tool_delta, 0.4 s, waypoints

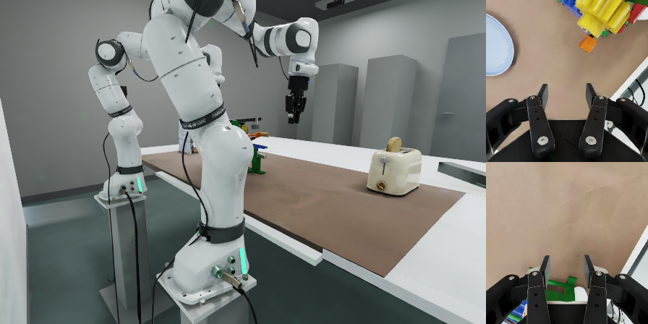R 195 51 968, -7 100 5, -59 -1 -81, 45. L -168 40 1377, -5 100 -1, -31 -2 -95, 53. Camera 327, 0 22 98, 100 0 0

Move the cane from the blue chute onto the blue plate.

R515521503500510499500 L564477508494501468501
